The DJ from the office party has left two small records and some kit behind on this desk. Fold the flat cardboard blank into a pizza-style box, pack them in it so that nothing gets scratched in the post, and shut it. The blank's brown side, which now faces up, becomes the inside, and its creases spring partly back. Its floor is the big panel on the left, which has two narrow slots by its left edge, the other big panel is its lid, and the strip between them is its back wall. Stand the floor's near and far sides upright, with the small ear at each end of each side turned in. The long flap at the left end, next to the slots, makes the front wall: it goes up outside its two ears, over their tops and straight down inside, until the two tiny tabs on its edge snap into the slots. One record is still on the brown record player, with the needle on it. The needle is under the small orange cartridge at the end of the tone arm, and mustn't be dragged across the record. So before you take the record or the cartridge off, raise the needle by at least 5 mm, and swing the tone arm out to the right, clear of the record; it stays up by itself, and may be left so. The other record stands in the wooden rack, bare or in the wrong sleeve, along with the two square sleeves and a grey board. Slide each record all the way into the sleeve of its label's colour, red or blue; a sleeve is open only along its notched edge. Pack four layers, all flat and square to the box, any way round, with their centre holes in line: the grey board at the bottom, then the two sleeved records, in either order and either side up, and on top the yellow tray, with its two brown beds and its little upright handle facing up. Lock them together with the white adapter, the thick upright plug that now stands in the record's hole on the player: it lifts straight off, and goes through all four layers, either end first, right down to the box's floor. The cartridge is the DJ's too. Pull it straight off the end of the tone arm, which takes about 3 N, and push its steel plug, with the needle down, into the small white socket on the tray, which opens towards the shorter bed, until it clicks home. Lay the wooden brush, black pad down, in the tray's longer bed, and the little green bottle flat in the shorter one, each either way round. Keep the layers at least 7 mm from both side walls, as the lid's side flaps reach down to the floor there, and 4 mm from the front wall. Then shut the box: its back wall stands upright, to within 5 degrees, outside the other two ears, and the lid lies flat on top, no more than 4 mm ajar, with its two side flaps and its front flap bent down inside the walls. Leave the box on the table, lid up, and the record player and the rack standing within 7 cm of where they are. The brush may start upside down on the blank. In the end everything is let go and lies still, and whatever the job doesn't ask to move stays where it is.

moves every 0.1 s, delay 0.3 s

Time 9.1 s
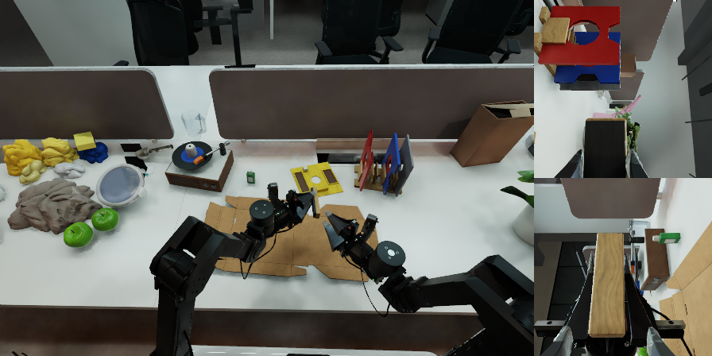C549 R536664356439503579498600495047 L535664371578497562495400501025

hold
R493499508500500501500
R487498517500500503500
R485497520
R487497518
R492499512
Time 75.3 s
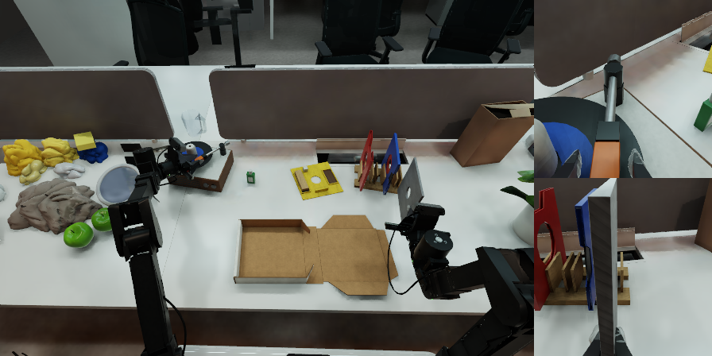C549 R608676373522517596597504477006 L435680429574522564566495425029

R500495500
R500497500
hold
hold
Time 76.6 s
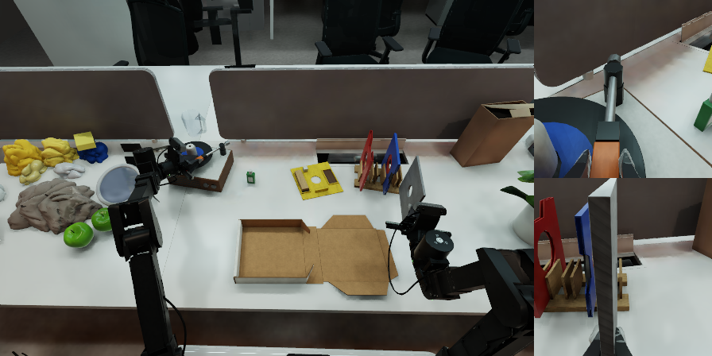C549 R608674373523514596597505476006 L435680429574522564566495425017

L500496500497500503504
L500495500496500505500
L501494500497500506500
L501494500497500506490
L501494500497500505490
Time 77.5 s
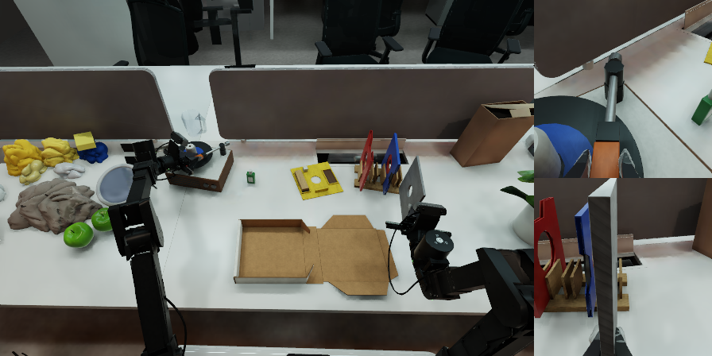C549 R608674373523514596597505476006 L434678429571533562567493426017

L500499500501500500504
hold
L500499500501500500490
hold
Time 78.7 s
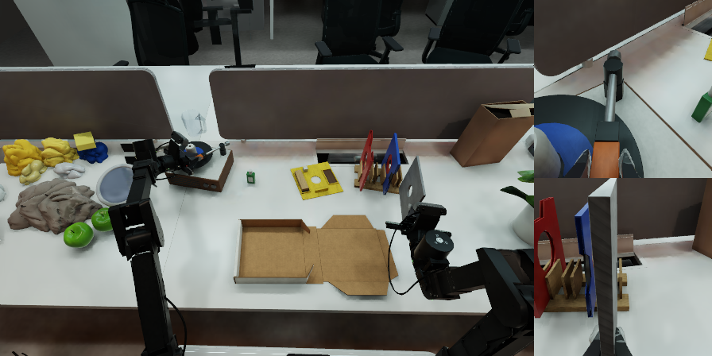C549 R608674373523514596597505476006 L434678429571534561567494426017

L500499500501500500505
hold
hold
L500502499
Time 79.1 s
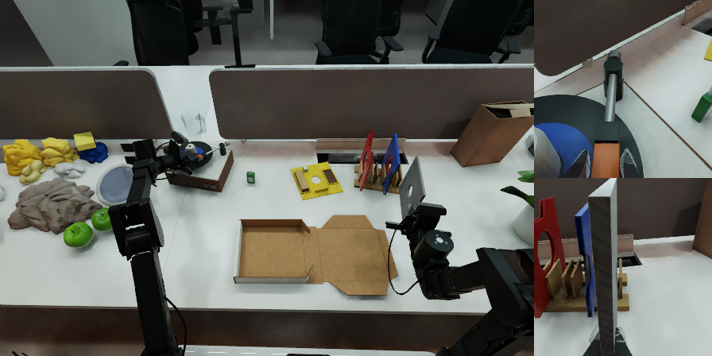C549 R608674373523514596597505476006 L434678429571534562567494426022

hold
hold
L505500496500493500500
L510500492500486500500
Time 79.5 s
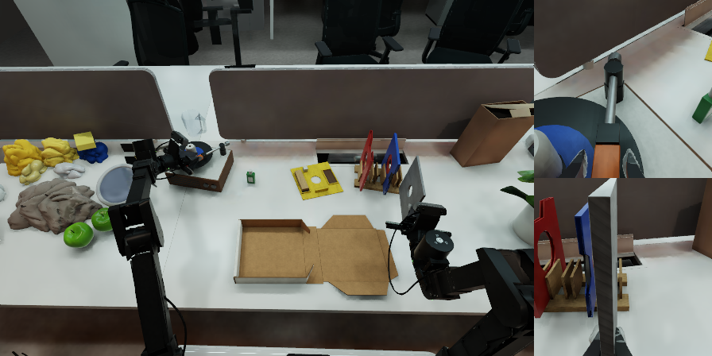C549 R608674373523514596597505476006 L434678429571534562567495426022

L511497493501480500500
L514495495502479500500
L513496496502479499500
L512496497502479499500
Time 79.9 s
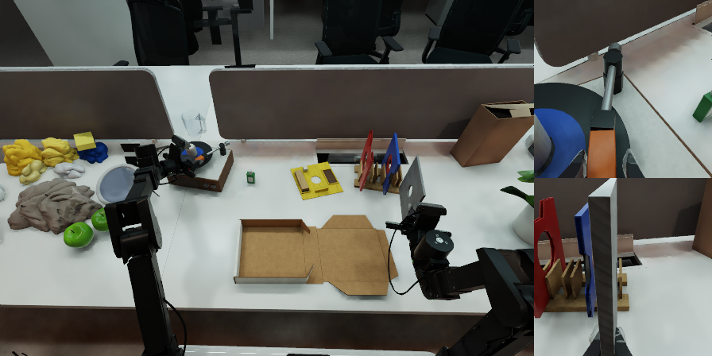C549 R609674373523514596597505476006 L435679425564535569575493434022

L513497497502479499500
L514497498501479500500
L514497498501479500500
L513498498501478499500
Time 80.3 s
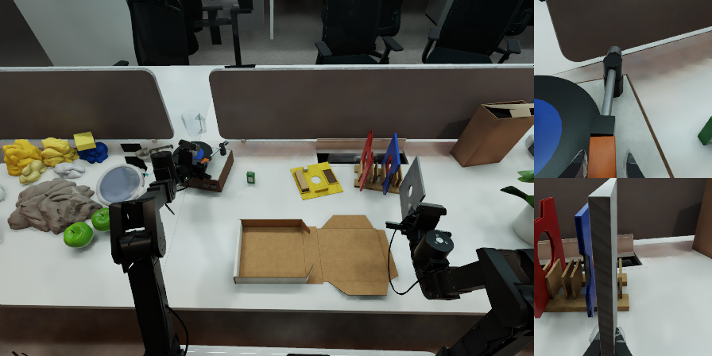C549 R609674373523514596597505476006 L441678422544535583589494455022

L507498500501485499500
L501498501501493500500
L497499501501498500512
L495500501501498500512
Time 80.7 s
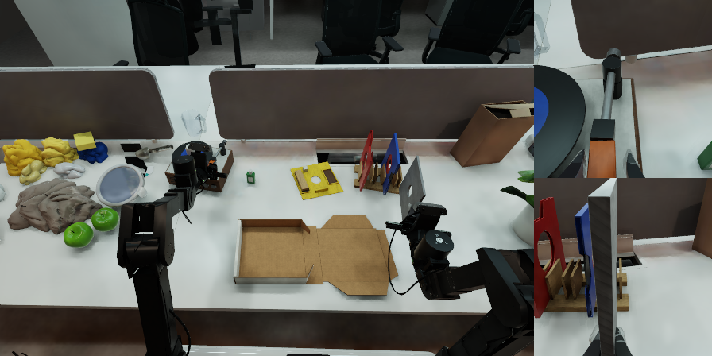C549 R609674373523514596597505476006 L448678420523535591597495477022

L497500501501498500508
L497500501
L498501501
hold
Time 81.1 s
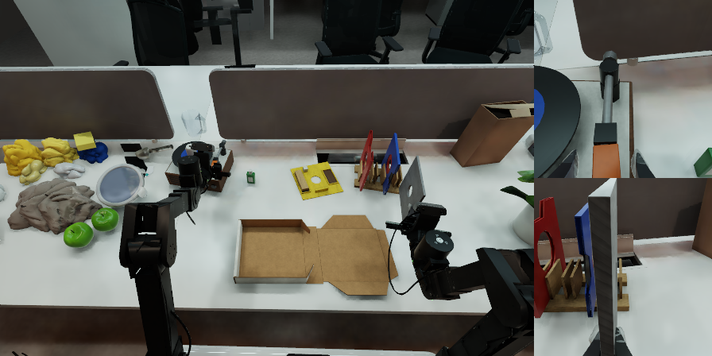C549 R609674373523514596597505476006 L449677420521534592598494480032

hold
L499494498
L500486496
L499480494
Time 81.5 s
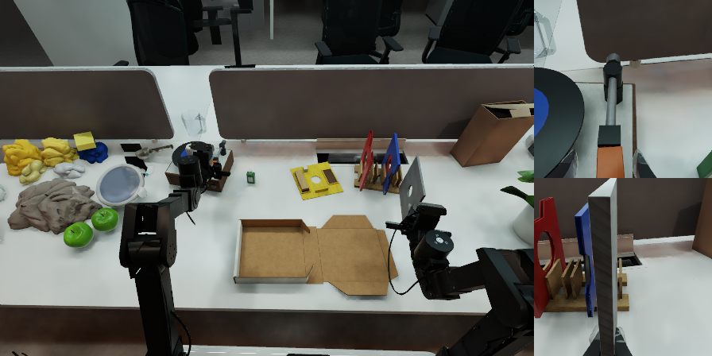C549 R609674373523514596597505476006 L449677420520534592598495481033

L499478494
L485487501495496500522
L470494508491491500522
L471500508491491500513
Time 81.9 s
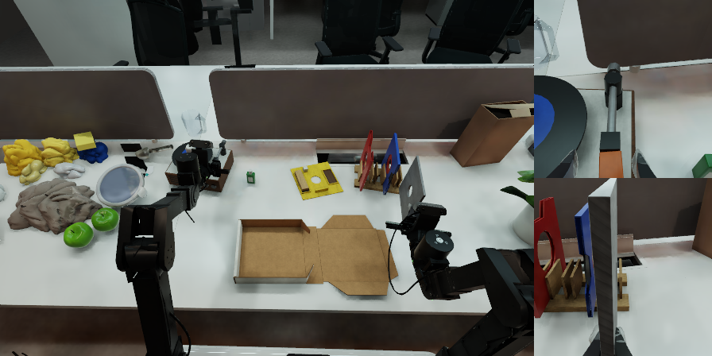C549 R609674373523514596597505476006 L448672419520533592598495481033

L472508507490491500500
L476510507490492500500
L477506507491492500500
L482505504493494500500
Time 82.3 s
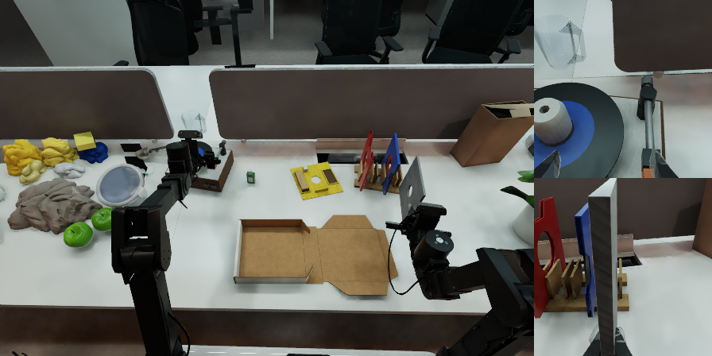C549 R609674373523514596597505476006 L439667421511539591599494491054

L486507504494495500500
L490508506494496500500
L490508507494496500500
L491507505495496500500
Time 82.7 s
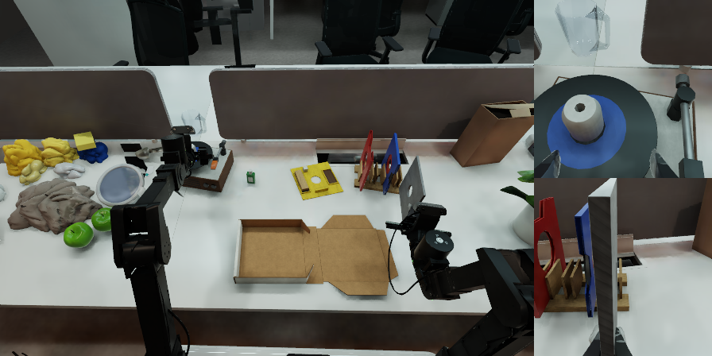C549 R609674373523514596597505476006 L432668424503546588600494500054

L492506504496497500500
L493506503496497499500
L493505504496497499500
L493506504496497500500
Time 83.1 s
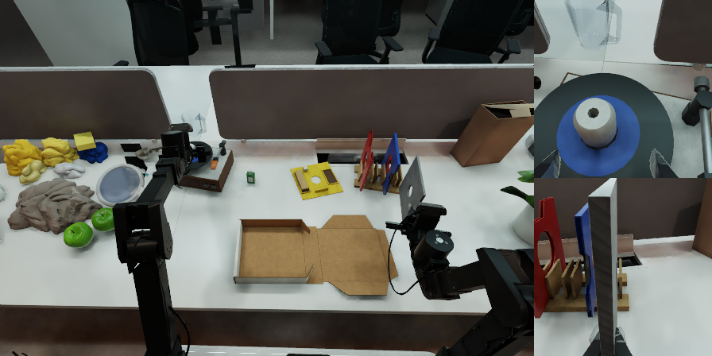C549 R609674373523514596597505476006 L429669426500551586600494504054

L495505502497498500500
L497505500
L498503499
L499502499
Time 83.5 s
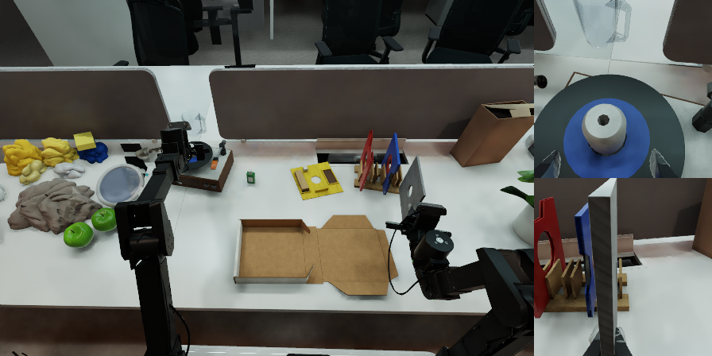C549 R609674373523514596597505476006 L427670428497553585600494507054

L499502500
L499503500
L499502500
hold
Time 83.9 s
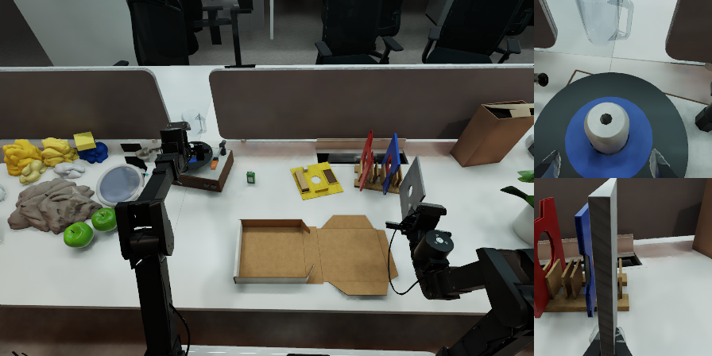C549 R609674373523514596597505476006 L427670428497554584600494508054

hold
hold
hold
hold
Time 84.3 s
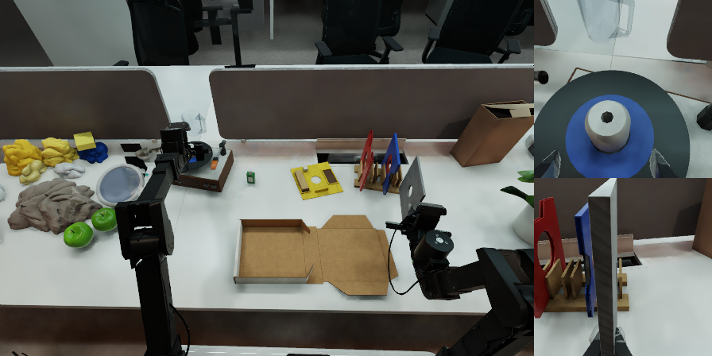C549 R609674373523514596597505476006 L427671428497554584599494508054

L499507510
L497514520500499500500
L497517521
L498515517
L499507511
L500503507
L500501503
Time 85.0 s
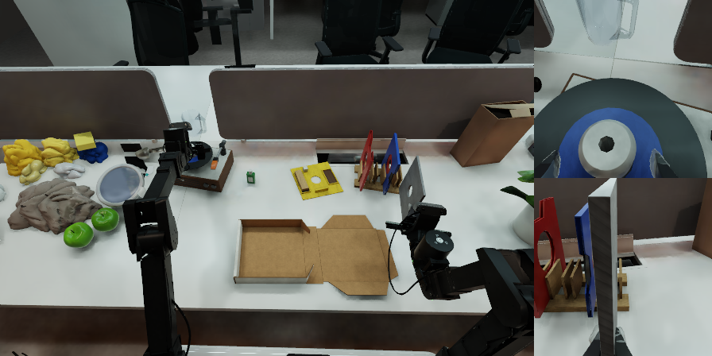C549 R609674373523514596597505476006 L426676434496555584599494509054

hold
L501500500500500500460
L501500500500500500460
L500500500500500500460
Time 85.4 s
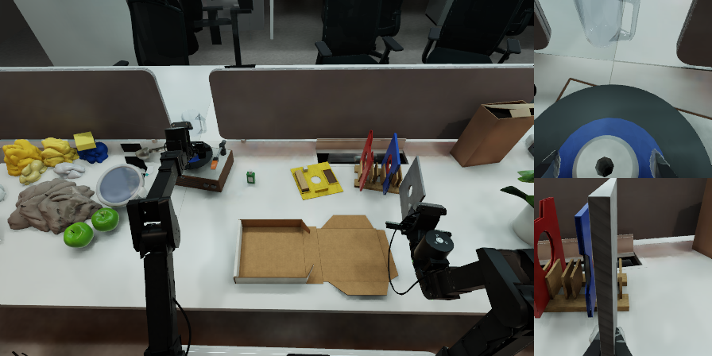C549 R609674373523514596597505476006 L425677437496555584599494509054

L501500500500500500464
L501500500500500500464
L500500500500500500464
L501489500
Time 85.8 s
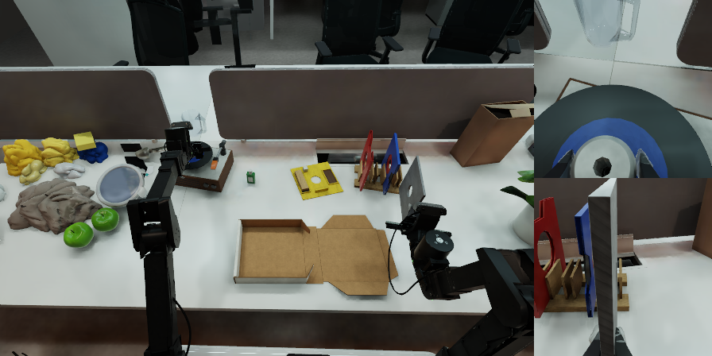C549 R609674373523514596597505476006 L425677437496555584599494509036

L501478500
L510473491500502500490
L520476483500504500490
L524478478500505500490
L529479478502506501490
